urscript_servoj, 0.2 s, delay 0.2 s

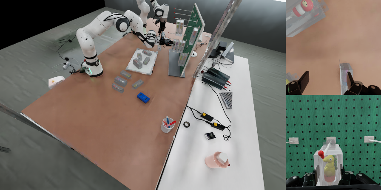R joints 57 59 -2 -70 -129 130 142, 605 161 203, 94 33 -2, 33 -94 2, 45. L joints 49 -30 -69 -167 -52 144 -144, 318 497 103, 0 1 -100, 12 99 1, 76. Camera 851 -1152 876, -24 55 -80, 88 47 6
servoj([0.9965, 1.0282, -0.0263, -1.2223, -2.2434, 2.2756, 2.4868]) # right
rq_move(125) # right
servoj([0.8607, -0.5314, -1.1978, -2.9086, -0.9125, 2.5121, -2.5059]) # left
rq_move(38) # left

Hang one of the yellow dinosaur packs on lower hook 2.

servoj([0.9786, 1.0819, -0.0220, -1.1272, -2.2348, 2.3061, 2.4573]) # right
rq_move(240) # right
rq_move(37) # left
